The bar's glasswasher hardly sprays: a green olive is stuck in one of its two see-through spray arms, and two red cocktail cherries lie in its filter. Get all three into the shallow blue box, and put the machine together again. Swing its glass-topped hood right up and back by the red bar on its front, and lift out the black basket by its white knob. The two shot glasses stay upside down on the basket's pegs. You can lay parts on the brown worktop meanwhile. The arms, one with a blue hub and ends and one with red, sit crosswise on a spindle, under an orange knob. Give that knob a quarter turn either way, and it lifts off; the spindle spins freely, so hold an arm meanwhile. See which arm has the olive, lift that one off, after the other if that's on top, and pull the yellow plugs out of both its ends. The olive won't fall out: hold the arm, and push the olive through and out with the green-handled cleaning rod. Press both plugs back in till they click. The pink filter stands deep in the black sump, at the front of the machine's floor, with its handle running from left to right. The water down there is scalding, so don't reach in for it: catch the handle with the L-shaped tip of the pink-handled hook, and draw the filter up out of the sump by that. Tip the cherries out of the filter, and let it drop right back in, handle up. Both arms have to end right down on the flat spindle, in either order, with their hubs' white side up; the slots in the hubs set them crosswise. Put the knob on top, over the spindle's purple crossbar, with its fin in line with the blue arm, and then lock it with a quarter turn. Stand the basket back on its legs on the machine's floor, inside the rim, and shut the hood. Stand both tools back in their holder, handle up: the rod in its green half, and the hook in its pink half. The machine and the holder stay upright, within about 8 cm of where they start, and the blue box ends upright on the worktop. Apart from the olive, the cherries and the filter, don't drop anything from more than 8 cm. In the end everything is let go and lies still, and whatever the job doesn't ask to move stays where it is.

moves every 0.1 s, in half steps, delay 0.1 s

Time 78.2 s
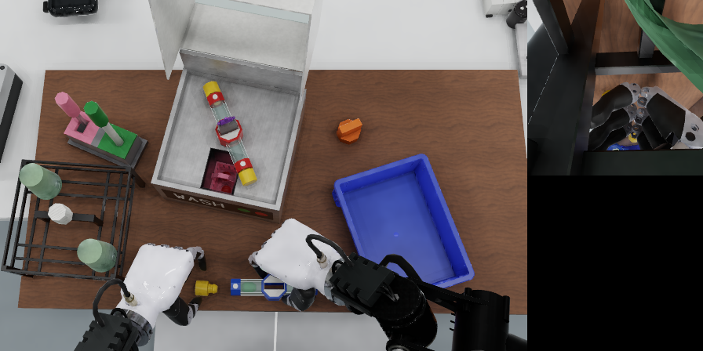C575 R497717268455579458431500573036e587678234 L468725271554584493515499599038e402671197

R567458532487504515490 L494438565513522509505
R557472531487502513490e559442507 L489444561511518507505
R553476533487502511490e551442510 L487448557511516507500
R540486525494502505490 L492464541509510507500
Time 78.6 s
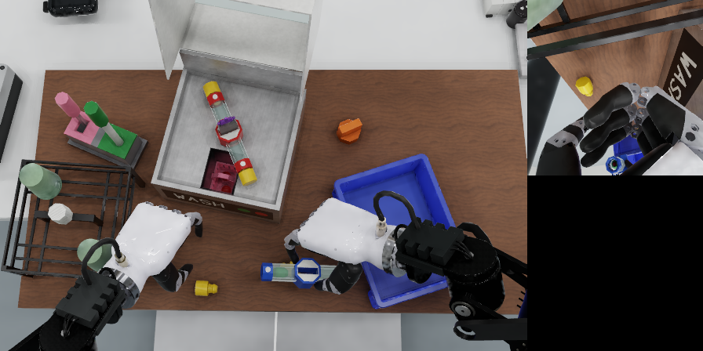C575 R508709273446567450432500573036e599669233 L467714282549587491529493596040e398669208

R534490521495502507490 L490466541507508507500
R536490517491498511490 L486458549505510508500
R544490524491500509490 L481452558507510507500
R530492517494502505490 L486466541507508505500
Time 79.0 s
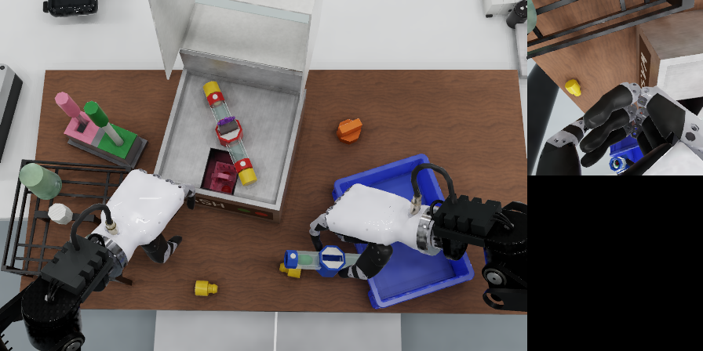C575 R516707277443561445432501573036e604663233 L464706291544589491536492593040e395667216

R517494513496502504490 L481468540505508508500
R513496507496498504490 L476460548503508510500e492480545
R517498509496500504490 L473452559507508511500
R513498507 L483466540505506508500
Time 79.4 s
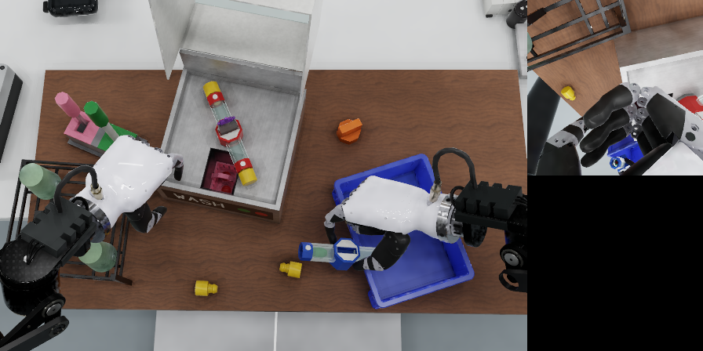C575 R520706279441557443432502573036e606661233 L460699300539592491541491591040e393663224

R506498503e506488503 L477468540505506508500
Re504490504 L470464547503508510500
L461456558505508514500e480442548
L473466540505506510500e483450536
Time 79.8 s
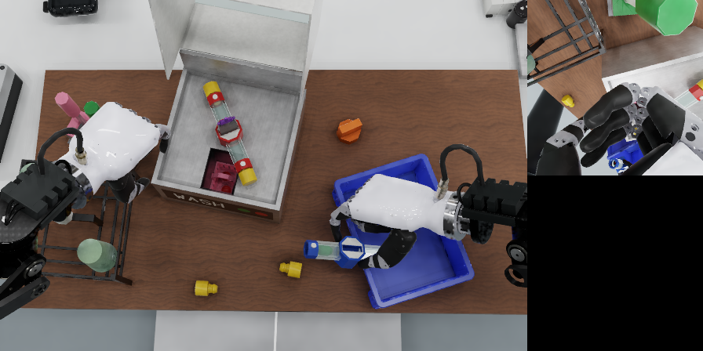C575 R522706279440556443432502573036e607659233 L455693308533594490547493588040e391658232

L464466543505506512500
L458470544503510512500
L452466550505508514500
L465474535505504510500
